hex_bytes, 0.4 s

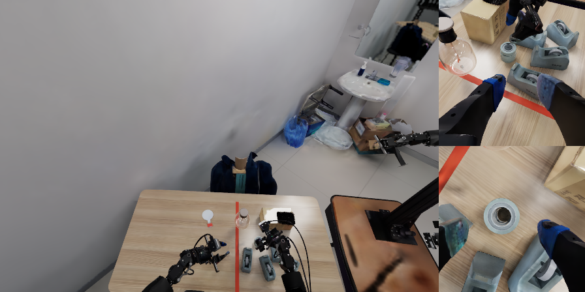R 226 1177 422, -25 86 44, 86 -1 50, 66. L 29 1061 330, 86 38 33, 36 -1 -93, 32. Camera 1278, 0 73 69, 100 1 0

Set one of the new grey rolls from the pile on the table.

7FD8188057F18028144CC8047EE7FF803804809AC0
